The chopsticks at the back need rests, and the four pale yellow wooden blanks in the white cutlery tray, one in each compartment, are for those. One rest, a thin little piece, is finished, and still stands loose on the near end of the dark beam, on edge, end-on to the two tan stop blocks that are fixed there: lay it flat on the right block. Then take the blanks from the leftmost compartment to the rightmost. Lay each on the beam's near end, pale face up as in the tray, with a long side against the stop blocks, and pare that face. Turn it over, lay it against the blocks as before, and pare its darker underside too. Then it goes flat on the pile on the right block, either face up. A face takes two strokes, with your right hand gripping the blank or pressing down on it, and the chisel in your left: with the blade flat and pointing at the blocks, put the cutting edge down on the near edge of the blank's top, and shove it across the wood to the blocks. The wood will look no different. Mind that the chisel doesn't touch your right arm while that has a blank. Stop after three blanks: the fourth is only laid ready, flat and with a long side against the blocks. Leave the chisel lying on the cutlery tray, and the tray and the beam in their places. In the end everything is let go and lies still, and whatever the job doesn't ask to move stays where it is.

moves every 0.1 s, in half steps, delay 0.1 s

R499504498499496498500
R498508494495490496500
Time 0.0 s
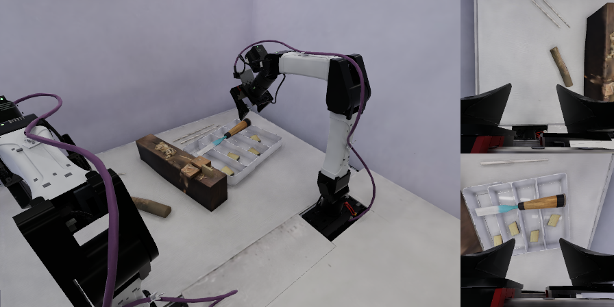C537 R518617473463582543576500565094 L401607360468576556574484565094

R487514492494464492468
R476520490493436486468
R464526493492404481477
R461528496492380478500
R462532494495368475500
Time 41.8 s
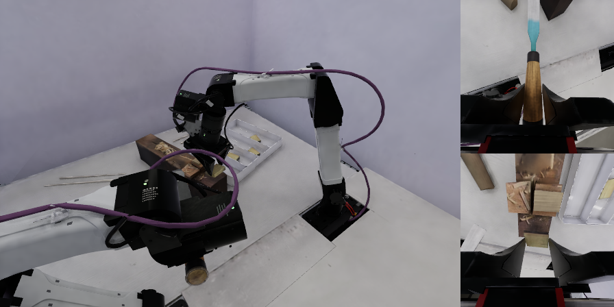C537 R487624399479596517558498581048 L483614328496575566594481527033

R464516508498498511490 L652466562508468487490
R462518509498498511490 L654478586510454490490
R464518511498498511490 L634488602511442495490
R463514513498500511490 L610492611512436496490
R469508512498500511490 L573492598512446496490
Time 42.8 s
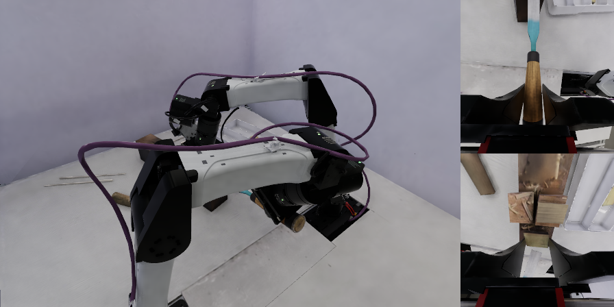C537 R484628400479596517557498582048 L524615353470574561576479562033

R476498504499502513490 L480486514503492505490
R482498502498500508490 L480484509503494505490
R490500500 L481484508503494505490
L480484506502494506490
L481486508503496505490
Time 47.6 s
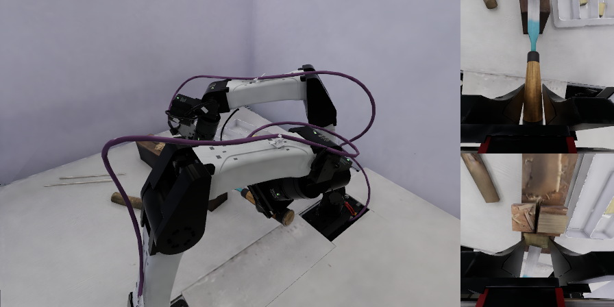C537 R481630402474595516557502582048 L519619359460570559574487566033

R493506497 L509492499
R493506497 L506488498
R493506497 L506486498
R493506497 L506486498
R492506498 L506486498
R493506497 L504488499
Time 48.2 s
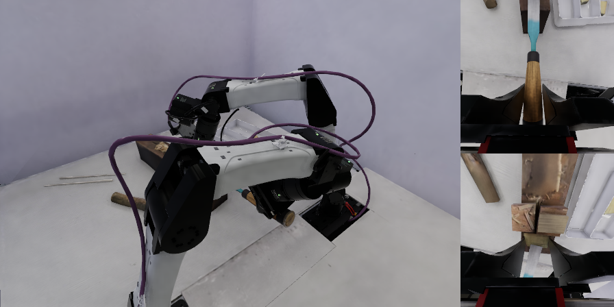C537 R481630402474595516557502582048 L520620359459570559574488566033

R492506498 L502494499
R493506497
R493506497
R493506497
R494506499
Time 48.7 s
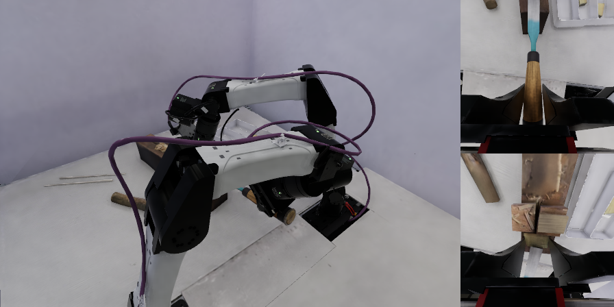C537 R481630402474595516557502582048 L520618359460570559574487566033

R493506500
R493506500
R493506497
R493506497
R499502498499500498490 L499496498
R504496499499500496490 L499492498498500501490
R503488501 L500488500
R501482502499500498490 L502486503
R493486507500500500490 L501492502
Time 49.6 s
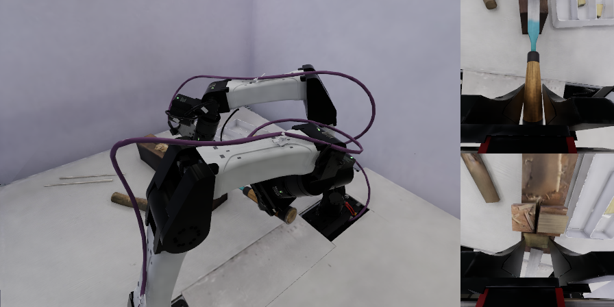C537 R481630402474595516557502582048 L521617359460570559574486566033

R485488510501498502490 L497498499498500501490
R485490513 L494500499
R487494514 L494502499
R488494511 L493502497
R487496509502500503490 L494502499
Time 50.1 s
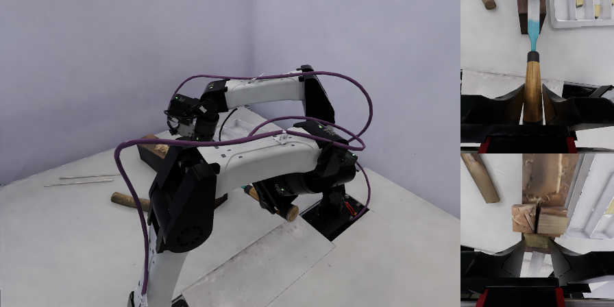C537 R480630402475595515557502582048 L521616360460570559574486566033

R487502509 L496502498
R486508507502500506490 L497502499
R490508507502500503490 L497508499500500500490
R495510506501500502490 L497512502
R496506505 L494514502
R498502504 L494514502
R498502504 L497508502
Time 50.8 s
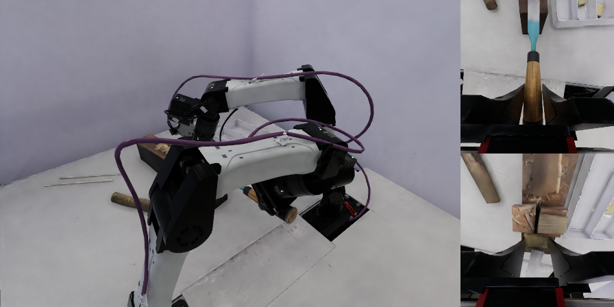C537 R480630402474595516557502582048 L520617359459570558574488566033

R498504504
R498504504
R498504504 L501496502
R498504504 L499496503
R498504504 L499494503
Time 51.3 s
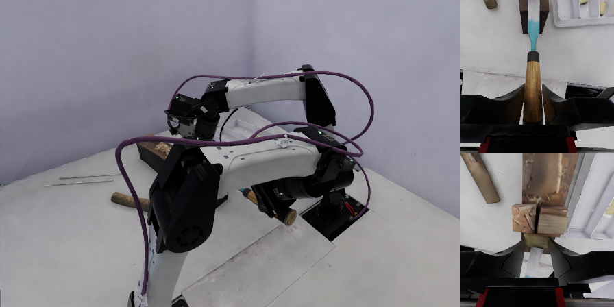C537 R480630402474595516557502582048 L520619359459570558574488566033

R498504504 L498492501
R498504504 L500492500
R498504504 L500496500
R498504504
R498502504
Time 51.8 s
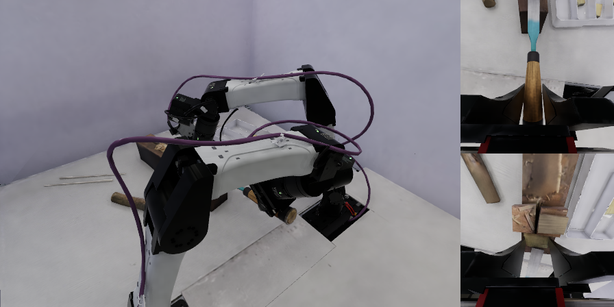C537 R480630402474595516557502582048 L520618359461570559574485566033

R498504504
R498502504
R496502505 L498502501
R496502505 L498504501
R495500506 L496504501
R491498508 L491502501
R491498508 L494502502
R491498508 L495498503
R491498508 L497496502
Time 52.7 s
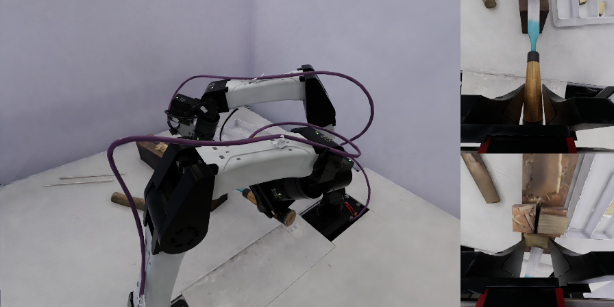C537 R480630402474595516557502582048 L520619359460570559574487566033

R491498508 L495494503
R491498508 L495494503
R493498507 L495494503
R495498506 L497494502
R496498505 L497496502
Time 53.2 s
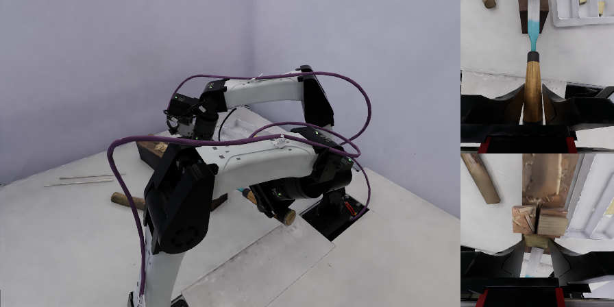C537 R480630402475595515557502582048 L520619359460570559574487566033

R496498505 L498496501
R495498503
R496498505
R495498503
R497498502
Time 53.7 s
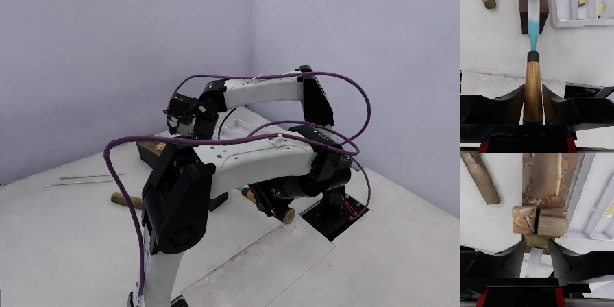C537 R480630402474595515557502582048 L520618360461570559574486566033

R497498502
R497498502
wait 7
L503506501
L507512503501500497490
L503522501500500500490
L501530497
L495524503498502501490
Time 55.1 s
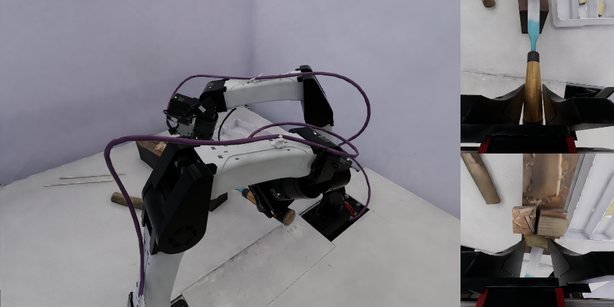C537 R480630402474595515557502582048 L520620360460570559574486566033

L493516507498504501490
L488508518
L480504528498502494490
L477502533500500493490
L476502531500500493490
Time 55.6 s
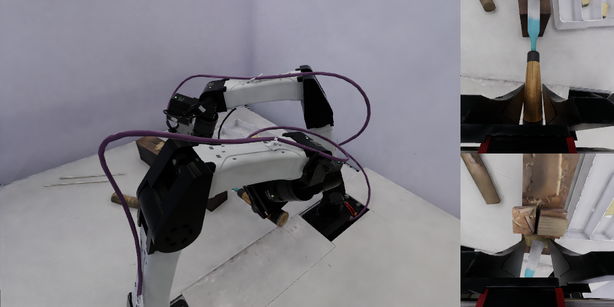C537 R480630402474595515557502582048 L516623363459569559574488566033

L485498520502500496505
L484496516503500501500
L484490519507496507500
L480482521512496514500
L484480523514496513500
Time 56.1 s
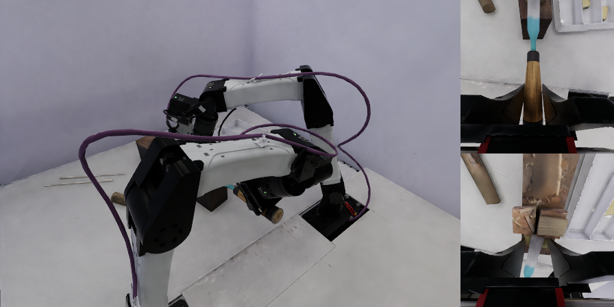C537 R480630402474595515556502582048 L514622364461571559574486565033

L490478524512496511500
L491478518512494511490
L493482515512494511490
L502484496507494510490
L511486480501496512490
L522480468495500511490
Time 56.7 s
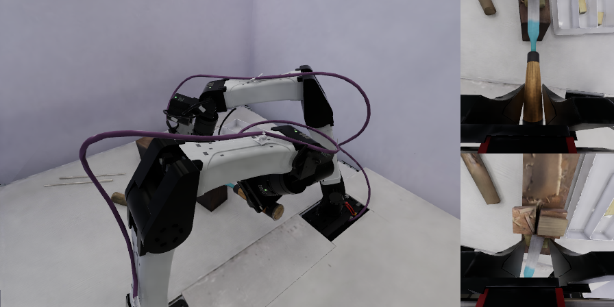C537 R480630402474595515556502582048 L514620364460569560573484567033

L528478459492502506490
L531484467493502500490
L528490478494502499490
L520502484493500500490
L517510486493500500490
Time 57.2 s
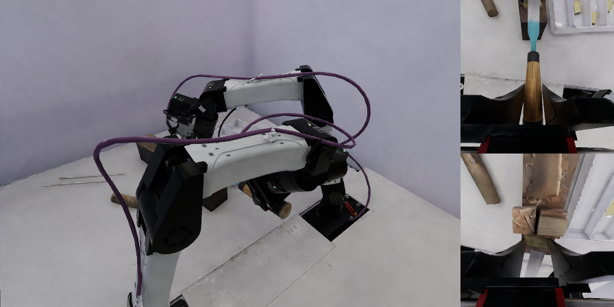C537 R480630402474595515556502582048 L517615361460569561574485566033

L516514484493500500490
L516512484493500500490
L516512484493500500490
L514512485493500500490
L515512487493500500490
L509510492
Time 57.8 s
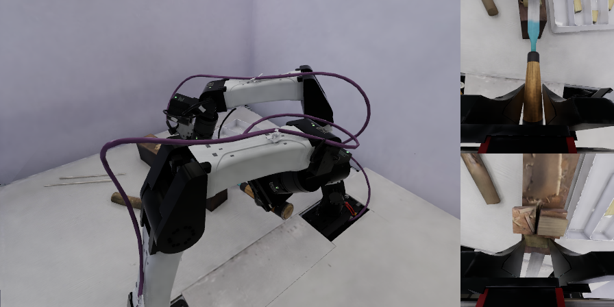C537 R480630402474595515556502582048 L519615360460569560574486565033

L504504495
hold
hold
hold
hold
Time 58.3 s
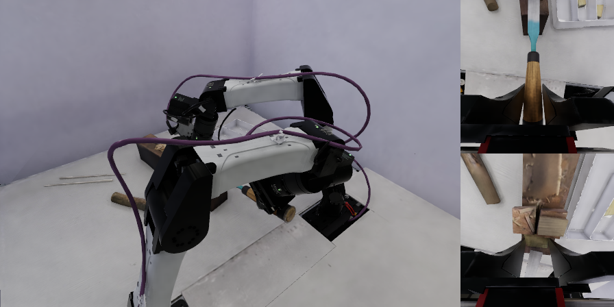C537 R480630402474595515556502582048 L519616359460571558574487566033

hold
L501500504
L502500506503500498490
L505514507
L506526508
L502534506
L495540503499500503490
L487532509499502503490
L485518517
L476516529
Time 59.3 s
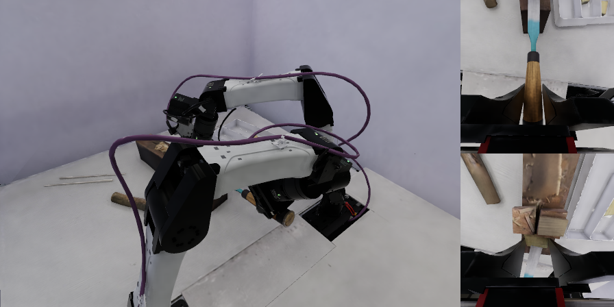C537 R480630402474595515556502582048 L519620359459570558574488566033

L471508539502504496490
L463502542504500495490
L464496539505500494490
L470488528508500497505
L476486519511500502500
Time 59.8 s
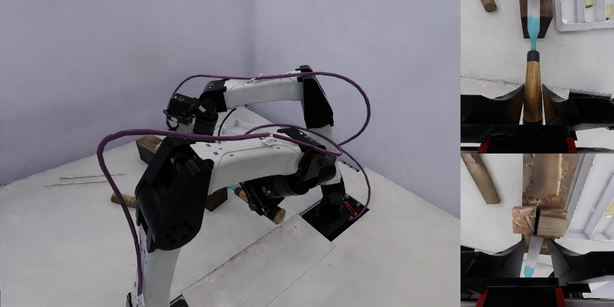C537 R480630402474595515556502582048 L515623364459571557573489567033

L480478516513500508500
L479470519517500510500
L481470518517500510500
L484472519516500509500
L487470506513496508490
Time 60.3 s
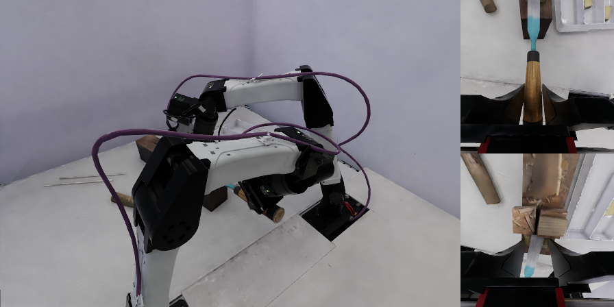C537 R480630402474595515556502582048 L515622364459571557573488567033

L493470493510496508490
L507466468507502507490
L522472444503510508490
L532478434500516507490
L532482434498518504490
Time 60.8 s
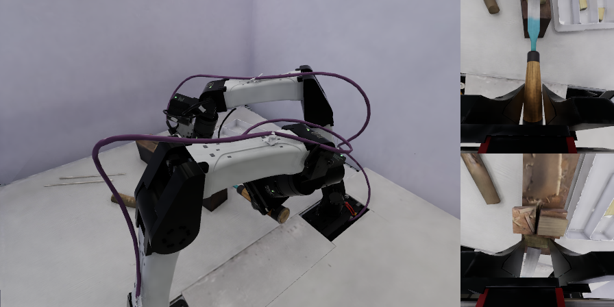C537 R480630402474595515556502582048 L517617359460570560575487565033

R503494501 L512488433500524500490
R508492497499500498490 L493494427499532498490
R513480494 L434498407500542500490
R519468489 L386496394499550498490
R508450494512504514490 L339498397498556501490
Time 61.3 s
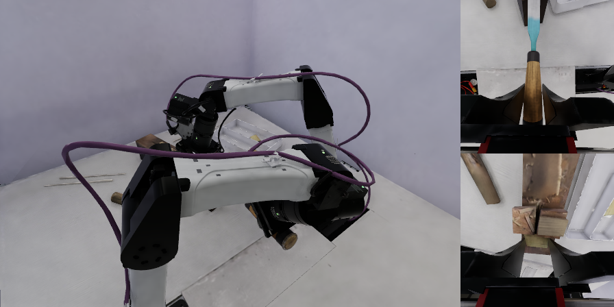C537 R480630402474595515556502582048 L519617346469570565585490552033

R494434499523508530490 L320502408498556504490
R485420503541512556490 L334516439499544506490
R476406507554514582490 L353524463498532508490
R481402504559514593490 L386528493499520513490
R485404503560512594490 L412526510499518513490
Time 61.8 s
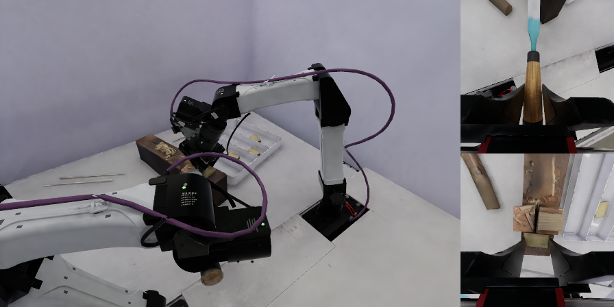C537 R480627403460586533557495582048 L485615328494570571595483525033

R490418500557510587490 L439522518500506510490
R506444491553506573490 L461518517502500506490
R519470482549500556490 L492514513
R520478479550496551490 L511516509
R516482481546492546490 L516514509
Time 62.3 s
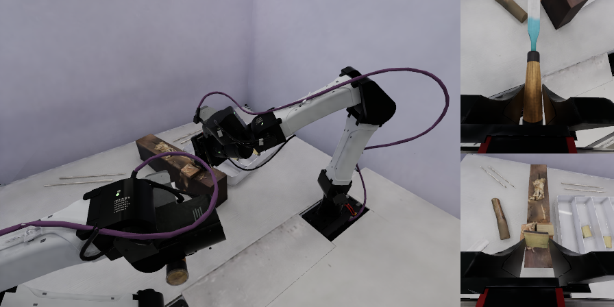C537 R477616405431538561565498576048 L471616329493570571596486524033

R515484483544490543490 L515514507
R510502483535486529490 L515514507
R505528482529482514490 L515514507
R499554481522480492490 L515510507
R500568478514480478490 L512506506
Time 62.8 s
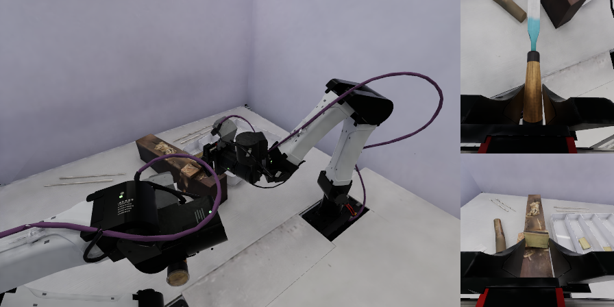C537 R479616406427506568568499573048 L472617330493570571596487523033

R500556478509480474490 L508502504
R504552478508480473490 L504502502
R506550477507480471490
R506550474507480471490
R506552474507480471490
